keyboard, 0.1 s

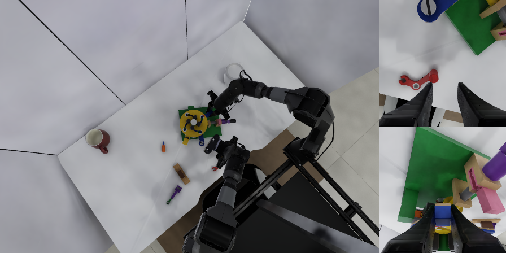R 95 933 251, -44 86 -26, 53 1 -85, 18. L 144 922 74, -7 99 14, 53 -8 85, 32. Camera 1022, 0 98 20, 100 0 0

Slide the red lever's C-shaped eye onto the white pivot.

R> x10 L> d2 f5 s3 q1 j1
